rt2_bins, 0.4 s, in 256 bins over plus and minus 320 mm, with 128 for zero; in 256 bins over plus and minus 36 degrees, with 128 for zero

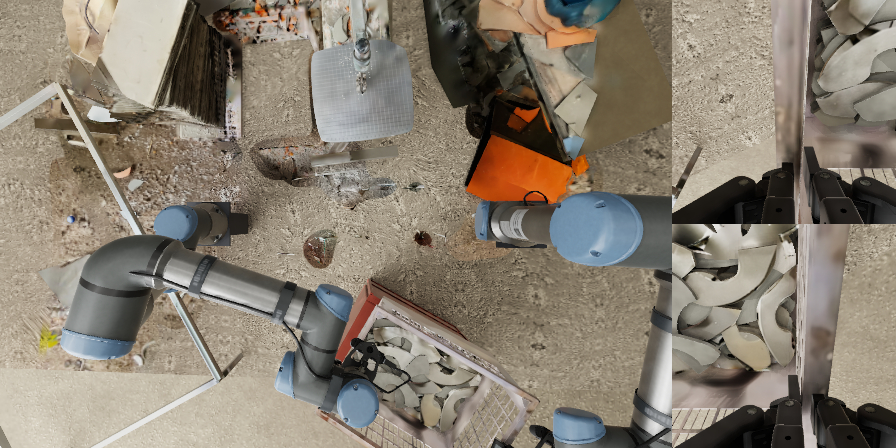R -556 -354 598, -23 12 -97, -50 -87 1, 8. L -390 35 566, -22 12 -97, -50 -86 1, 9. Camera -1 -3 1437, 0 7 -100, 0 -100 -7

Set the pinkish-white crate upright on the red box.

0 128 128 126 128 128 128 255 128 128 126 128 128 128 255
